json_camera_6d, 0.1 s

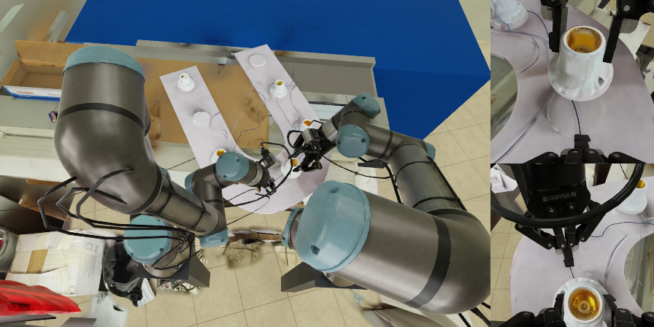R 169 0 949, -50 50 70, -25 -86 44, 44. L 91 62 984, 42 19 89, 48 79 -40, 1. Camera 942, 2 -46 -89
{"right": {"position": [0.169, 0.000, 0.949], "rotation": [-0.827, -0.047, -0.560, -0.248, -0.863, 0.439], "gripper": 0.044}, "left": {"position": [0.091, 0.062, 0.984], "rotation": [0.772, -0.588, -0.241, 0.475, 0.786, -0.395], "gripper": 0.001}}

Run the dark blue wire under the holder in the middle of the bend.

{"right": {"position": [0.169, 0.000, 0.949], "rotation": [-0.827, -0.046, -0.560, -0.249, -0.863, 0.439], "gripper": 0.003}, "left": {"position": [0.092, 0.065, 0.987], "rotation": [0.753, -0.618, -0.226, 0.513, 0.767, -0.385], "gripper": 0.000}}
